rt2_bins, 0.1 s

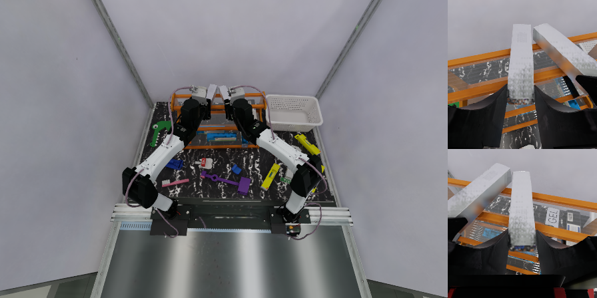R 448 7 327, 93 30 -21, 31 -95 2, 41. L 446 130 332, 96 -20 -19, -21 -98 -1, 41. Camera -152 17 975, 49 2 -87, 3 -100 -1

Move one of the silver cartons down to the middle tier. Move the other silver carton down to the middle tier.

0 122 126 129 128 129 127 255 124 129 129 128 129 128 255
